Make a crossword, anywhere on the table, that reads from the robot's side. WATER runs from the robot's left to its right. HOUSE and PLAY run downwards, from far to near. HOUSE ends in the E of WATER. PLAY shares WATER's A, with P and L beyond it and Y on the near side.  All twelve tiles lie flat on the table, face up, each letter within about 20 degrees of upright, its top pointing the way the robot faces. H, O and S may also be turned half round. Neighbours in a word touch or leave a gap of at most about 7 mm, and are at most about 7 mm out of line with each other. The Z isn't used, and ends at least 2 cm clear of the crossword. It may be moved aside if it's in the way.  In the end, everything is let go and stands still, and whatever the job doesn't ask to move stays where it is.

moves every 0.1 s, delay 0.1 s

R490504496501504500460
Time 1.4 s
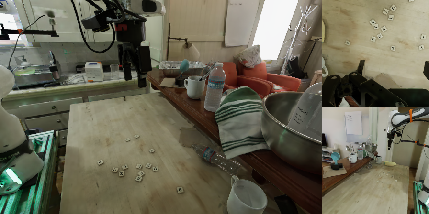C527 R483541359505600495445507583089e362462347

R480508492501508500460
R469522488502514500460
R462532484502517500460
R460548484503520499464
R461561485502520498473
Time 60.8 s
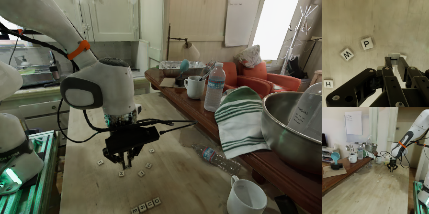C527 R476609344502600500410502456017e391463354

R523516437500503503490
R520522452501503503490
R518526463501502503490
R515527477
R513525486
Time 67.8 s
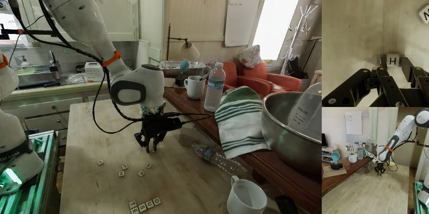C527 R495619377499600500409500459030e413471364

R499497499
R498497499
R498497499
R498498499
R498498499
R497498499
R497498500
R497498500
R497498500500500500470
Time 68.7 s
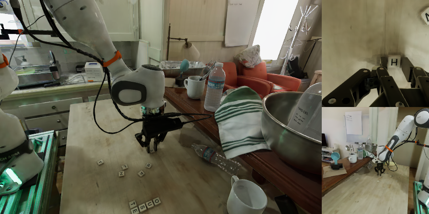C527 R496619377500600500409500459030e414472364

R497498499500500500470
R497498499500500500473
R497499499500500500482
R498499499500500500483
R499500500500500500483
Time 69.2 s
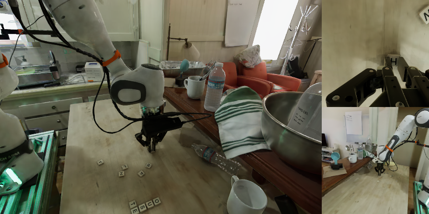C527 R495619377500600500409500459017e413471364

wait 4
R500495500
R501490500
R502484493500510500490
R503480485500520500490
R505480471500532501490
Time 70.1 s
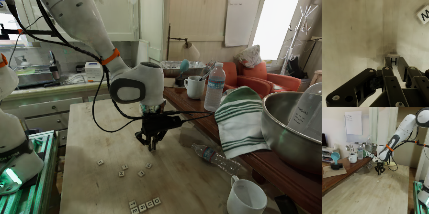C527 R496617376501600500407501463017e411470363

R507482460500541501490
R510486448501546502490
R513490441501548502490
R516495437502549502490
R519497436502549501490
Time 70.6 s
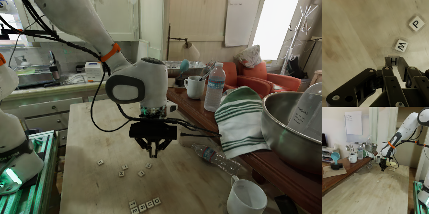C527 R498611358501600499401502514017e408469359

R520502437502549501490
R522507438502550502490
R522513445502548502490
R522517451502547502490
R519522463502541502490
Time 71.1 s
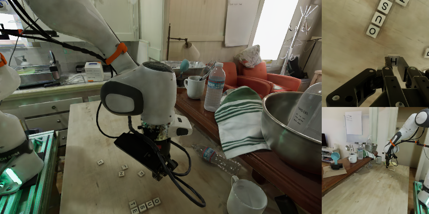C527 R501609334502600499428502570017e411470355

R517524473502536502490
R514524485501524502490
R513523493501514502490
R512520497501507502490
R511517499501503501490
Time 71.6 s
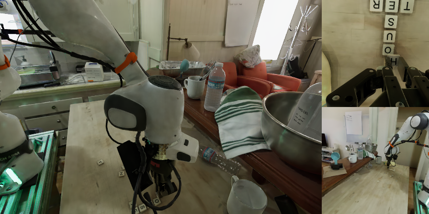C527 R503615326500600499456501590017e417473354

R511514499
R510512500
R511510500
R511509500
R511509500
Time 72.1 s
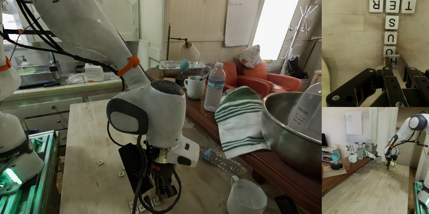C527 R503617325499600499458501591017e419475355

R510509500
R509508500
R507507499
R504504498
R501502498
